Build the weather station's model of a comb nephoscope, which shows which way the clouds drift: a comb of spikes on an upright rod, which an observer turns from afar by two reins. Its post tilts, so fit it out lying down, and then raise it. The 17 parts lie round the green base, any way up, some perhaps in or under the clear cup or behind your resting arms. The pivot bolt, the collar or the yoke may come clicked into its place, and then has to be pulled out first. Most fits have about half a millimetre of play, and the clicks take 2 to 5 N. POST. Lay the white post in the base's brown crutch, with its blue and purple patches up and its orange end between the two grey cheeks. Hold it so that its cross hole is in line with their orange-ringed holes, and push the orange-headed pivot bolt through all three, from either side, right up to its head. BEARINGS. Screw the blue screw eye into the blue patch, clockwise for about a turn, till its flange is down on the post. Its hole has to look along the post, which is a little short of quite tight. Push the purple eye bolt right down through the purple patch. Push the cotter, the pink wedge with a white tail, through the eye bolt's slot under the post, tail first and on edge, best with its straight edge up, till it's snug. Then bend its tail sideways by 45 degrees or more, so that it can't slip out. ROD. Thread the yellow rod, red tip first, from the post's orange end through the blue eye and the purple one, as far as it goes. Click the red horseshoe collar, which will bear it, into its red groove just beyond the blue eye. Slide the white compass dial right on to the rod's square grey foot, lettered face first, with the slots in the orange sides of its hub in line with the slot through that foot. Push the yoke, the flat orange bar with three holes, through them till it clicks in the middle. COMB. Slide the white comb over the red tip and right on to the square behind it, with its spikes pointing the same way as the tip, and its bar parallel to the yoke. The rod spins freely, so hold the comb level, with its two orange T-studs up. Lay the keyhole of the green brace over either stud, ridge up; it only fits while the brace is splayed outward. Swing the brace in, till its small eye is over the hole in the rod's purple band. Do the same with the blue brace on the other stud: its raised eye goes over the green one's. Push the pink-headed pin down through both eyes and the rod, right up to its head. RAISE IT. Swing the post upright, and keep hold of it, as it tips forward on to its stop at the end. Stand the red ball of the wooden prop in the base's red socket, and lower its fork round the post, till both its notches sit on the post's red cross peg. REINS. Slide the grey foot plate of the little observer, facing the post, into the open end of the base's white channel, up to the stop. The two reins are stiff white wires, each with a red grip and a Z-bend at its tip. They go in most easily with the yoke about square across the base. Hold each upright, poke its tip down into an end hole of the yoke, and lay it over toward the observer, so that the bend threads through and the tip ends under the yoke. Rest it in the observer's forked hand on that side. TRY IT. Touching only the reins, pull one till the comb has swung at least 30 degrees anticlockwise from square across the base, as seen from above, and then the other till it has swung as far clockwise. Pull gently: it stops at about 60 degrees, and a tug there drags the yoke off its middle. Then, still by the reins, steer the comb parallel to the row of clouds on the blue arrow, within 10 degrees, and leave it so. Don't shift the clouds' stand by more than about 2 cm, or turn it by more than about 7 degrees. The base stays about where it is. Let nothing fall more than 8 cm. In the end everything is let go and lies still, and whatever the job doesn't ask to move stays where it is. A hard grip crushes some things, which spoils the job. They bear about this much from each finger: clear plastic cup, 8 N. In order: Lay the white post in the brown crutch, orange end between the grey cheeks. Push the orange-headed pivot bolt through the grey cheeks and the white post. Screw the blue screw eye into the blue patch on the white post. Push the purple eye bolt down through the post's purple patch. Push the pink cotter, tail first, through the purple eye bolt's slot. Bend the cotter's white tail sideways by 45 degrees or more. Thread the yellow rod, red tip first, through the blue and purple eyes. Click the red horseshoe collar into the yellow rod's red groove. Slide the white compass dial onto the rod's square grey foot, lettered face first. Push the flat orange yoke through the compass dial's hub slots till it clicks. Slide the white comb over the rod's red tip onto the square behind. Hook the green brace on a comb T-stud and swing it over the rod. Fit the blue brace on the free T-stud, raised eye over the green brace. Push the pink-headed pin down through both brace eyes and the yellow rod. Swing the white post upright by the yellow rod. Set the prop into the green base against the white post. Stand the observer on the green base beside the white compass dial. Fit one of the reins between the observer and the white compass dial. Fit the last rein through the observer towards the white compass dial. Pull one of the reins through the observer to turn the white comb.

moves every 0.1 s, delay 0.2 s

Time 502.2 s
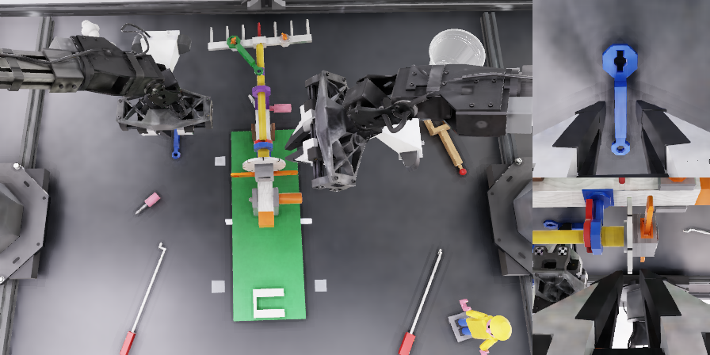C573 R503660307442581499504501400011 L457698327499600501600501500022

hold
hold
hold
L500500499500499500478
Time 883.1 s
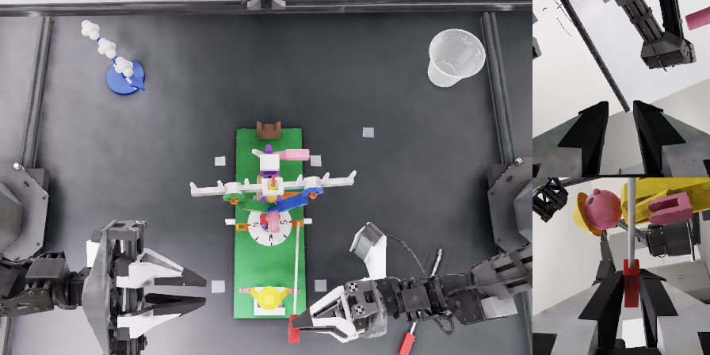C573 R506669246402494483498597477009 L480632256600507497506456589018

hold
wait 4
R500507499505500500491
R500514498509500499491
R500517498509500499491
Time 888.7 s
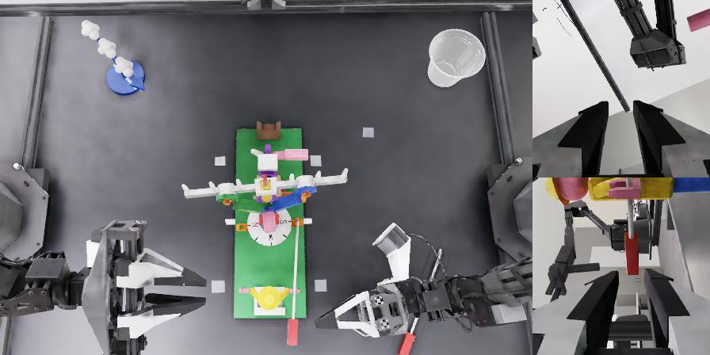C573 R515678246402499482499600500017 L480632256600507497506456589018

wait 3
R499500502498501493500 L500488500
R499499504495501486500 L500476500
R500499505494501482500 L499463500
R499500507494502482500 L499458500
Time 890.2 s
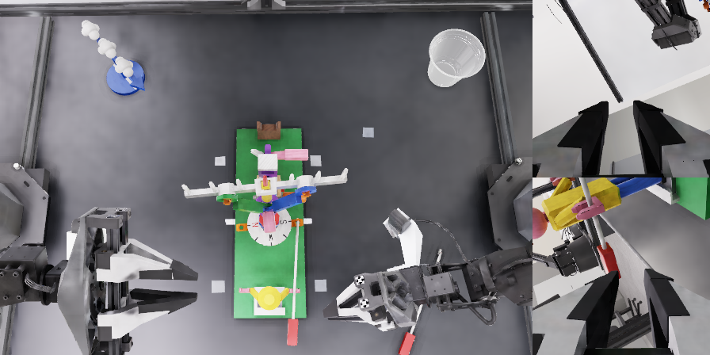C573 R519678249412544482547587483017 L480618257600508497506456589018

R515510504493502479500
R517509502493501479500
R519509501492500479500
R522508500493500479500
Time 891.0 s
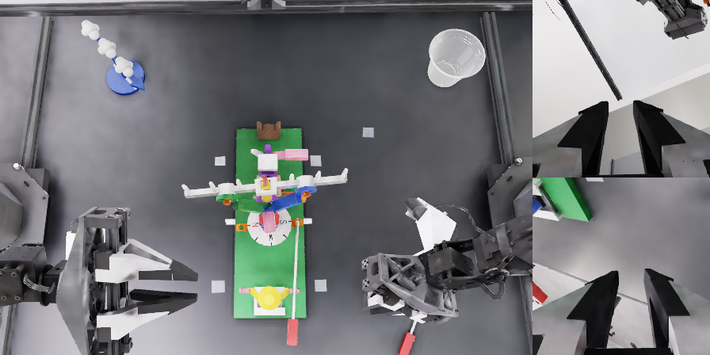C573 R535685251444579473582548470017 L480617257600507497506456589018

R527508510501500482500
R534509512500502478500
R533507514500504478500
R530506514501505481500
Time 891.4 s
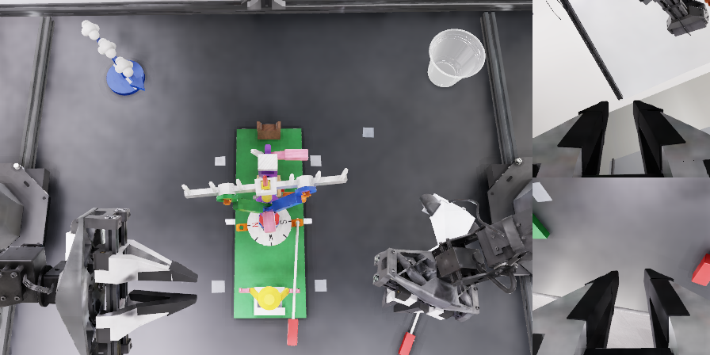C573 R543686253460587472589531467017 L480617256600507497506456589018

R525505513502504484500
R516504509502503489500
R512504508502502491500
R511503508502502492500
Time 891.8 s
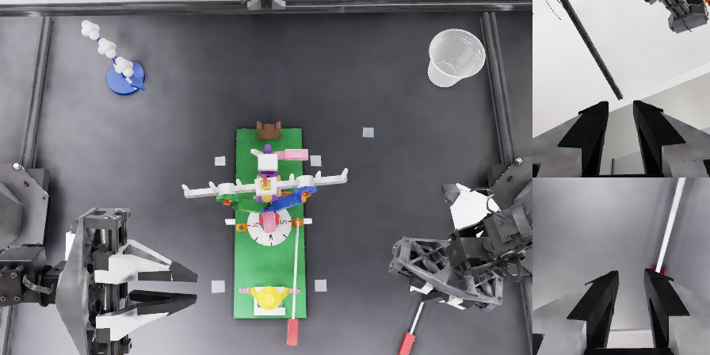C573 R553687257477594474592513463017 L480617256600507497506456589018

R511503508502503491500
R510503507502503492500
R508503507502503493500
R508503507501503493500
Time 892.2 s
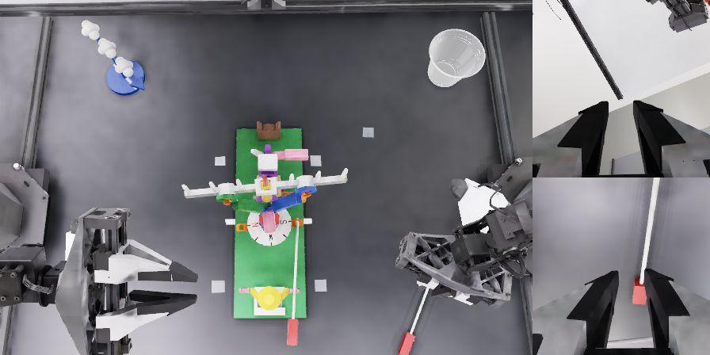C573 R557688259484596476592506462017 L480617256600507497506456589018

R508503507501503493500
R508502506501503493500
R506503505501502495500
R502503503501502497500
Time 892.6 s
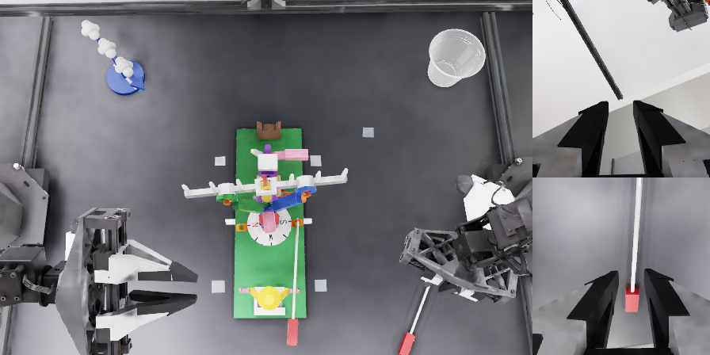C573 R560688260488597477592502461017 L480617256600507497506456589018

R500503503501502497500
R500502503501501497500
R501503503501501497500
R500502502
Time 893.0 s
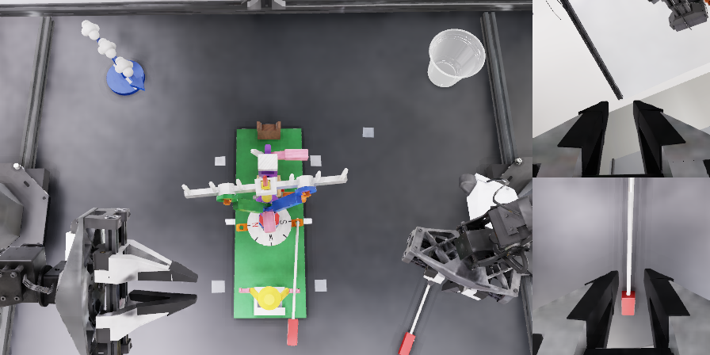C573 R561688261490597478592501460017 L480617256600507497506456589018

R499501501
hold
R498500500
R498499500
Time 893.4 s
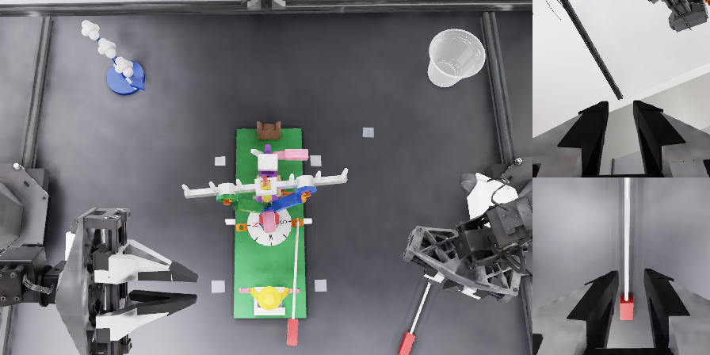C573 R561688261492597478591499459017 L480617256600507497506456589018

R498499500
hold
hold
hold
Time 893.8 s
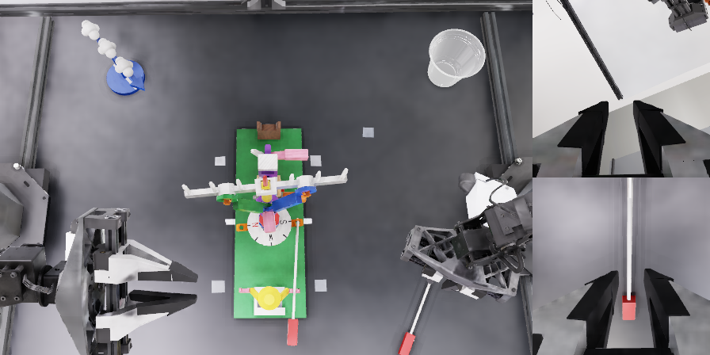C573 R561688261492597479591499459017 L480617256600507497506456589018

hold
R499511497
R498521495
R499525494
R503525494
R504520495
R505516496
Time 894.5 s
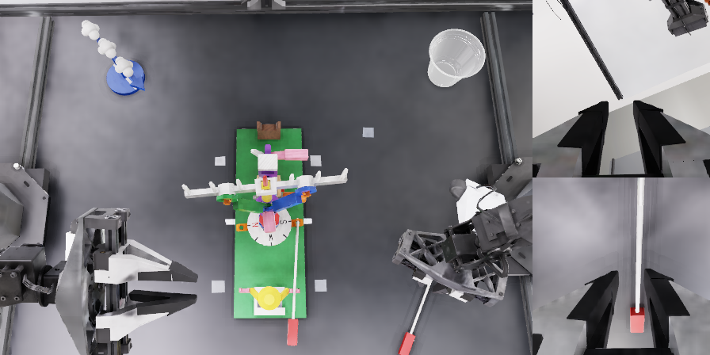C573 R559694260491597478590499457017 L480617256600507497506456589018

R505512498
R506509498
R506506499
R507504499
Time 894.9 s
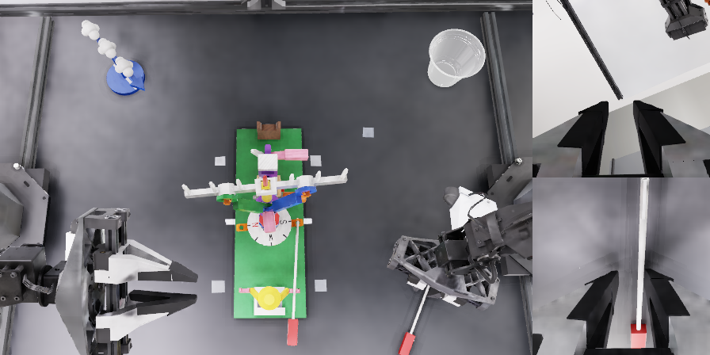C573 R558699259491597478590499457017 L480617256600507497506456589018

R507503499
R508502499
R507502499501498500482
R507502500501498499482
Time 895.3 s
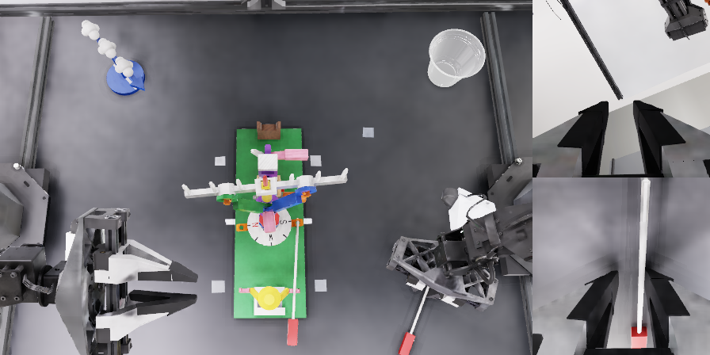C573 R558699259491597478590499457017 L480617256600507497506456589018

R505501500501499500493
R503500500
R502500500
hold
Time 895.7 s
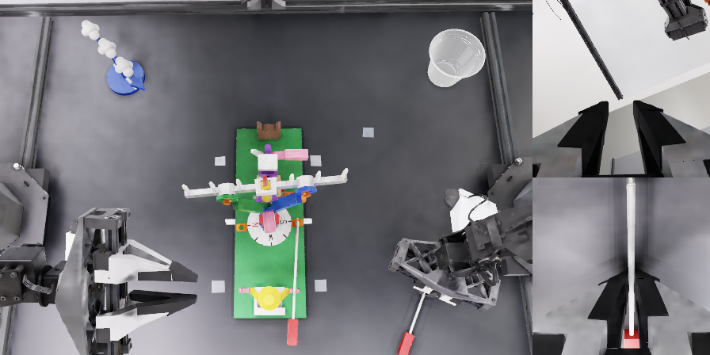C573 R559700259491597479591500459002 L480617256600507497506456589018

R500493500
R500487500
R500480500
R497475499
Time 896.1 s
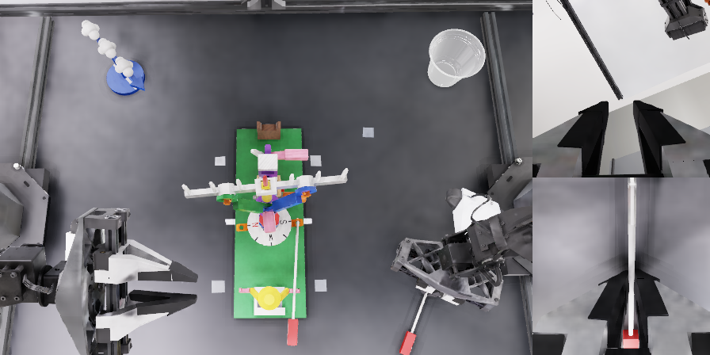C573 R560699259491597479591499459002 L480617256600507497506456589018

R495475498
R494476498
R494484498
R494491498
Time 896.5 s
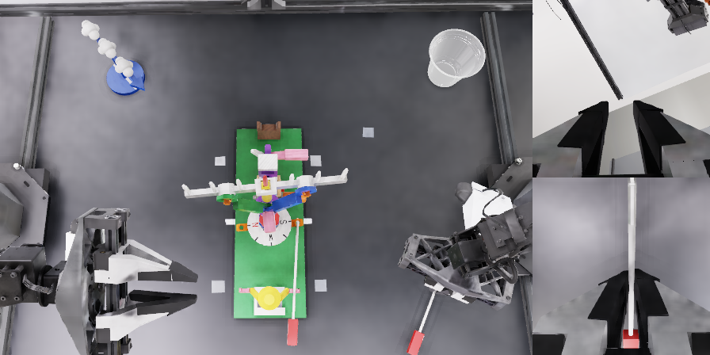C573 R561692259492598480591499459002 L480617256600507497506456589018

R494495498
R493495498
R493496498
R494496498
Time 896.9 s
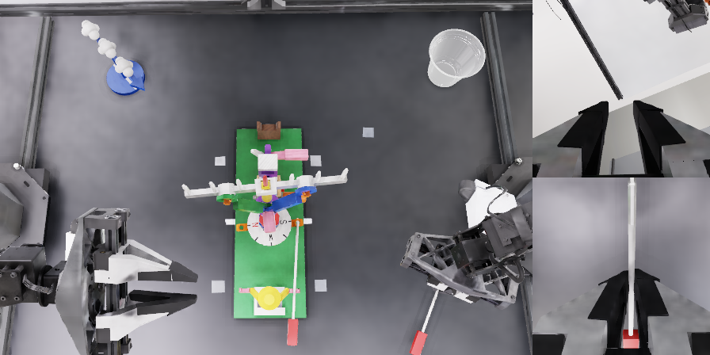C573 R561690259493598480591499459002 L480617256600507497506456589018

R495497498
R497498499
R498499499
hold
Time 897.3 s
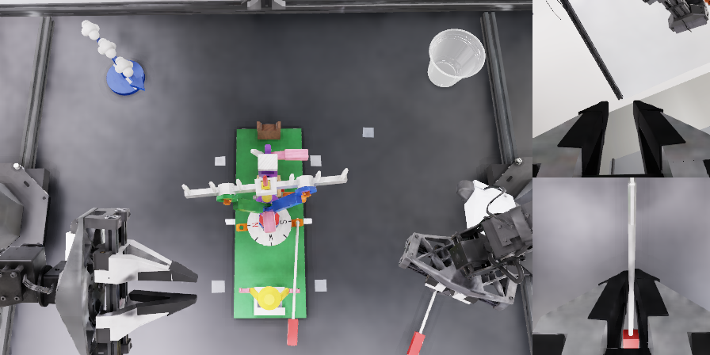C573 R560689259491597480591499459002 L480617256600507497506456589018

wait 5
R490492501499499506498 L504489496506502495505
R479484502497498513498 L507478492511504490506
R471477504496497518498 L509471489515504487500
R467475506495498520498 L510469489516504486500
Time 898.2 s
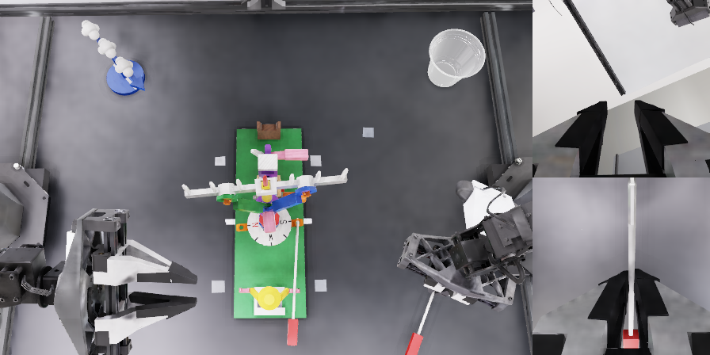C573 R558688258488597478592503460002 L480615255600504495506452587021

R467474506495497521498 L509470489517504486500
R466473505495497521498 L508471488517504485500
R466473505495498520498 L507472487517504485500
R465472506495499521498 L506473487517504485500
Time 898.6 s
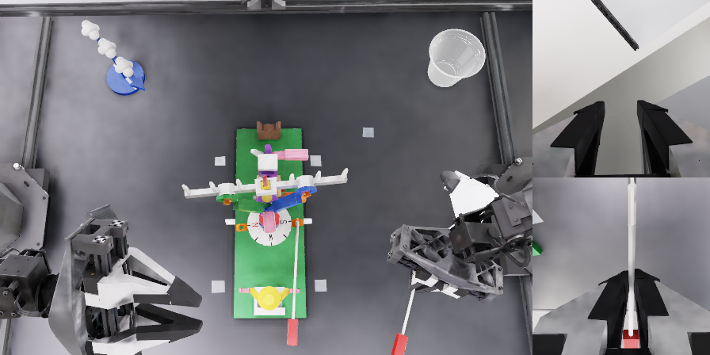C573 R548679259467590471591522465002 L482605249599489487503435576023

R468474507495499519498 L505475486517504486500
R470475507495500518498 L504475486517504486500
R473477507496501516498 L503477485517504486500
R474478507496501515498 L503480485517504486500
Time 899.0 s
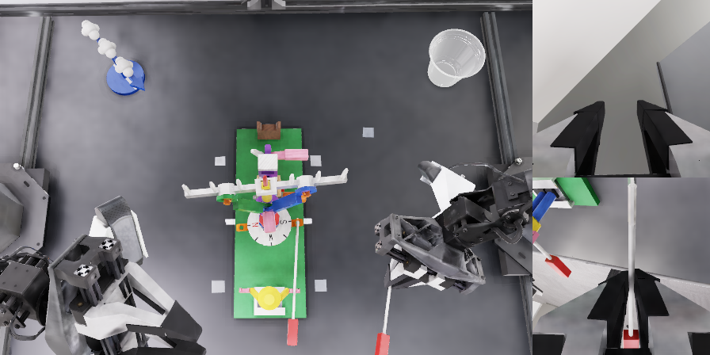C573 R537670260449578464585541468002 L483596243594476477495421561023

R475479506496500514498 L502481484517504486500
R475481507496501513498 L502483484517503486500
R476482507496501513498 L501485484517503486500
R476482506496500513498 L500486484518503485500
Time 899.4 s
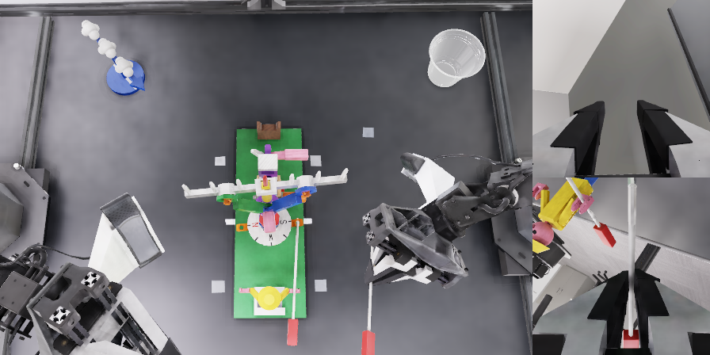C573 R529663261437566459577555469002 L483590236587467464484411543023

R474481507495500514498 L500488485518503486500
R472478508495500516498 L499489486518503486500
R470475508494500517498 L499492485518503486500
R470475508494500517498 L500495487517503487500
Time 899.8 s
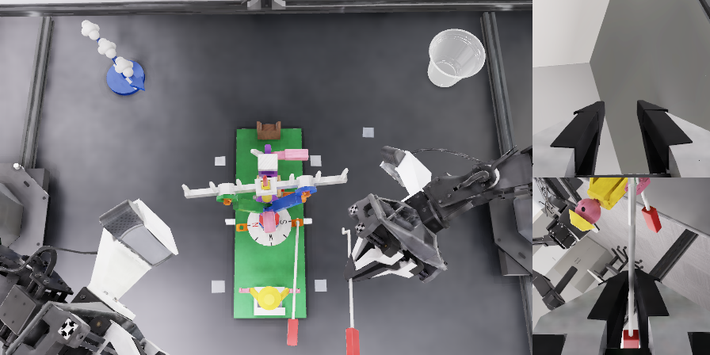C573 R522657261428552455568567469002 L483587229579462451471407525023

R478482507496500512498 L501496492512502491500
R488490505497501507498 L501497493512502491500
R494495504499501503498 L500498491514503489500
R497497503 L500500489517503488500
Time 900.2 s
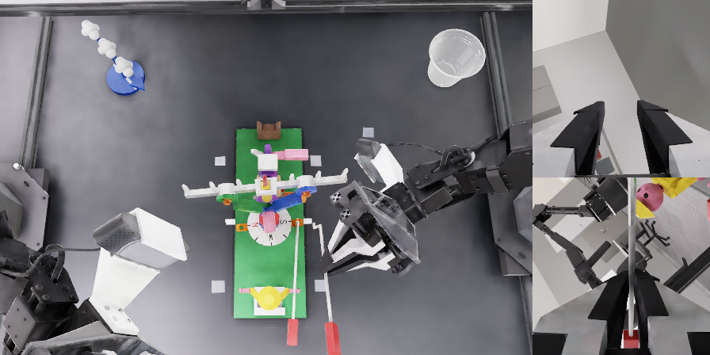C573 R514650262421537451557575466002 L482586223571463440459409508023

R498498504 L500502489518503488500
R498498504 L501500495511501492500
R498498504 L502501497510501493500
R498499503 L503502497510501492500
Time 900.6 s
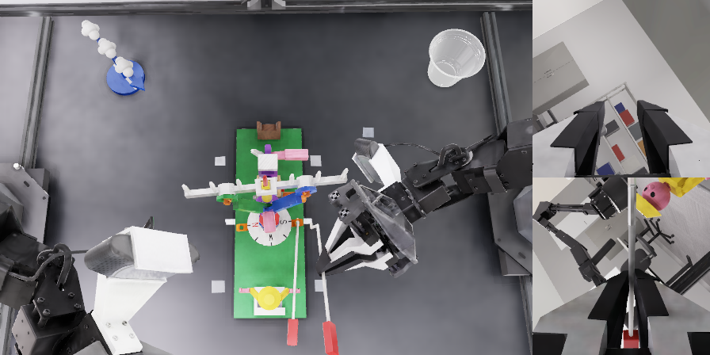C573 R513650263421536451556575465002 L481587219563467429448415493023

R499499502 L503502498510501492500
L503500500506500495500
L503499501506500495500
L504501501507500495500
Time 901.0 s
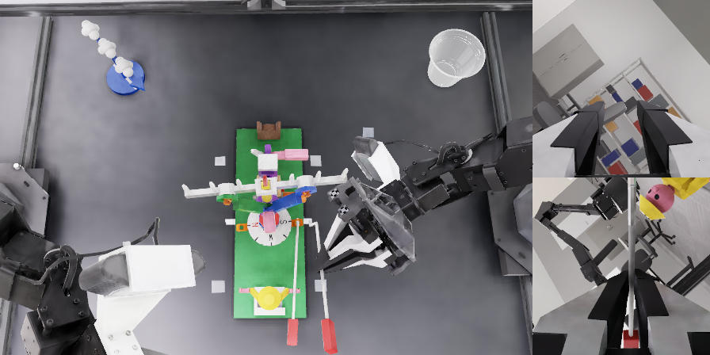C573 R513649263420536452555576465002 L481589216558472424441421484023

L503502500508501494500
L504503501508500494500
L504499503505500496500
L503496504
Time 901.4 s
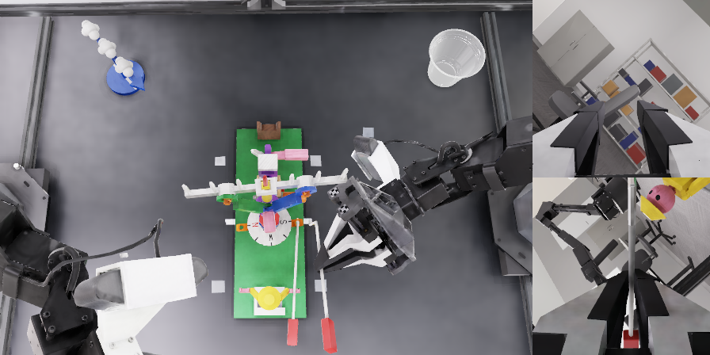C573 R513649263420535452555576465002 L481591214555476420436427478023

L503496505
L503495505
L504495505
L504495505
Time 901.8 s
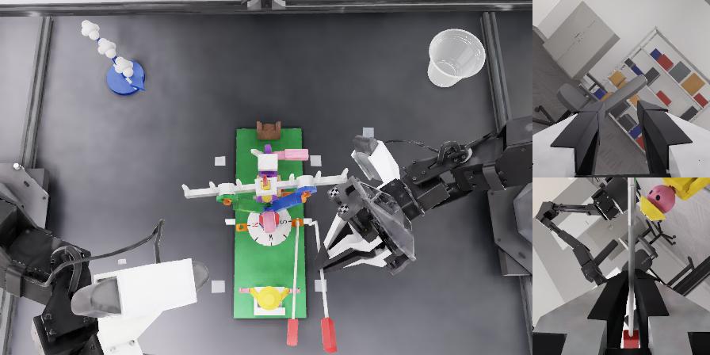C573 R513649264420535452555576465002 L481592214553479418433430475023

L503497504
L502498503
hold
hold
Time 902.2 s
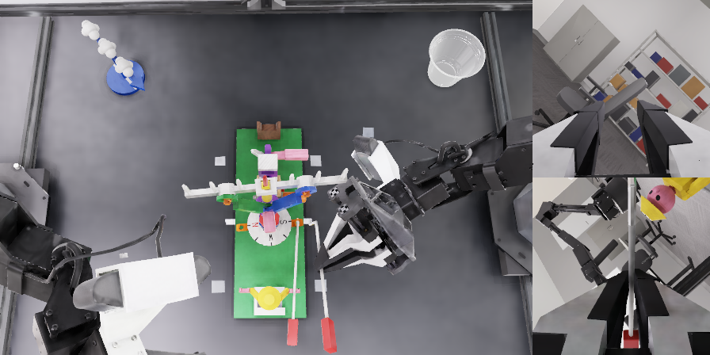C573 R513649264420535452555576465002 L481591215554478419434429475023

hold
L500506497506501496500
L501512494514502492500
L502517494519503490500
L502518495520503489500
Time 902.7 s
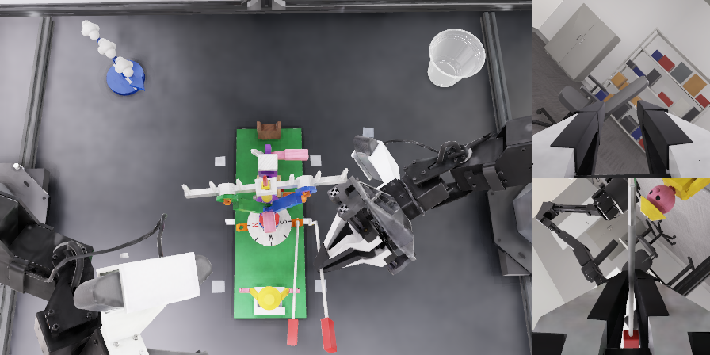C573 R513649264420535452555576465002 L482592215553480418432432473023

L504519498521503489500
L505521499521503489500
L506523501521503490500
L507523503521502490500
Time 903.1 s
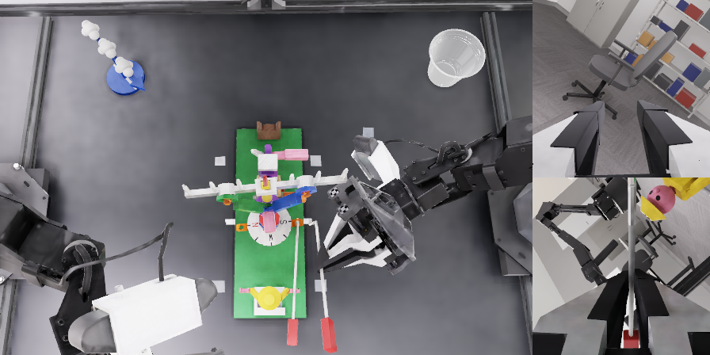C573 R513649264420535452555576465002 L483599213548494412423449462023

L508522505521502490500
L509522507521502490500
L510523510521502491500
L511524512522502491500
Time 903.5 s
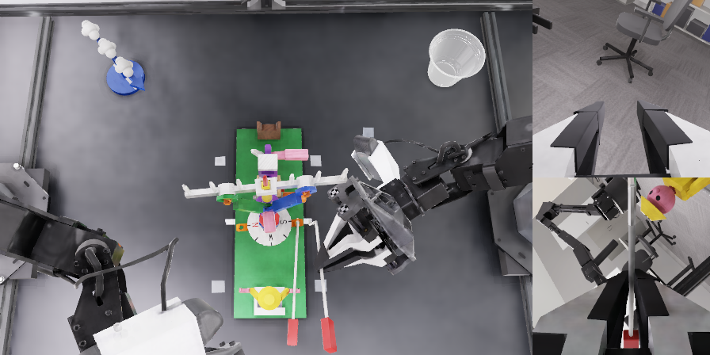C573 R513649264420535452555576465002 L485606215544511411416469455023

L512523514522501491500
L513523516521501492500
L514522518521501492500
L514521520521501492500
